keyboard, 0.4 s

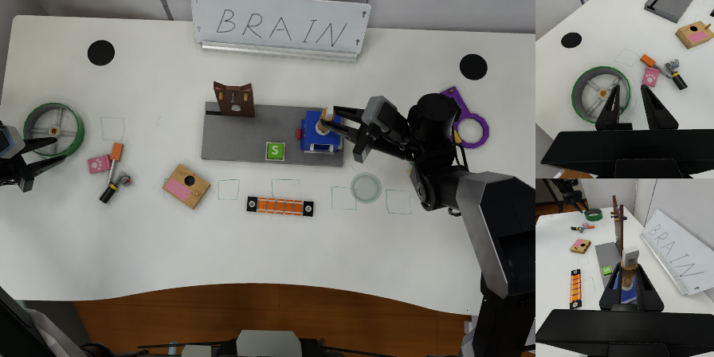R 112 797 246, -87 28 41, 42 1 91, 24. L -416 893 208, 69 57 44, 54 -1 -84, 39. Camera 951, 0 99 17, 100 0 0

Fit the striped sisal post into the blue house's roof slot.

R> f5 x24 L> x1
